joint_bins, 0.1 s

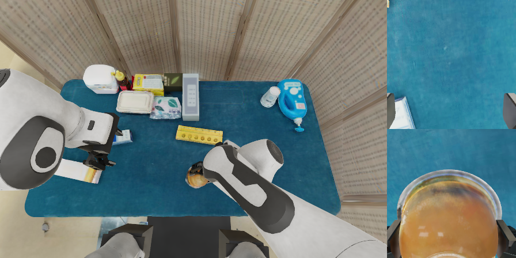R joints 31 -11 -9 -162 56 140 -59, 301 -39 128, -14 54 -83, -24 -83 -50, 68. L joints -3 -37 6 -151 -7 114 50, 348 231 306, 0 -17 -99, -100 3 0, 85. Camera 223 -9 838, 36 1 -93, 7 -100 1

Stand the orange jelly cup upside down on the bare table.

128 128 125 131 132 124 124 82 126 131 130 129 126 129 130 255
